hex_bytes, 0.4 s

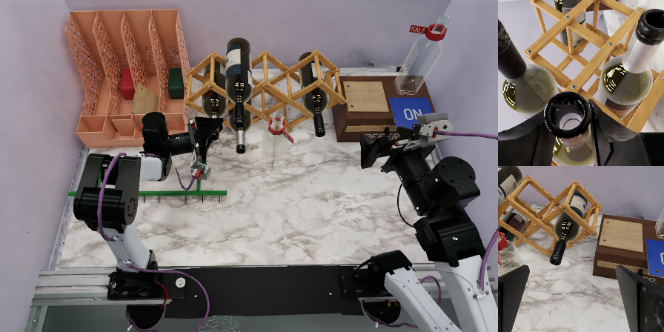R 288 601 418, -22 0 97, 97 0 22, 86. L -80 782 568, 96 8 26, -9 100 1, 28. Camera 941, 0 87 49, 100 0 0

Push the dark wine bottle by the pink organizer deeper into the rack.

80080080080080080000076E81A827800800800FFF
